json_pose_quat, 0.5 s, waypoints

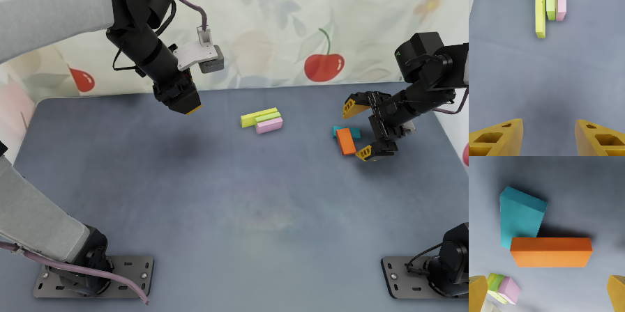R 290 -207 51, 16 42 -89, -95 -18 -26, 86. L 307 144 144, 14 -42 -90, -95 -31 0, 37. Camera -100 59 542, 56 0 -83, 0 -100 0
{"right": {"position": [0.290, -0.207, 0.051], "rotation": [0.223, -0.764, 0.601, 0.069], "gripper": 0.086}, "left": {"position": [0.307, 0.144, 0.144], "rotation": [0.134, 0.788, -0.573, 0.184], "gripper": 0.037}}

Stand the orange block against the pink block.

{"right": {"position": [0.293, -0.202, 0.028], "rotation": [0.210, -0.765, 0.607, 0.056]}, "left": {"rotation": [0.135, 0.787, -0.573, 0.185]}}
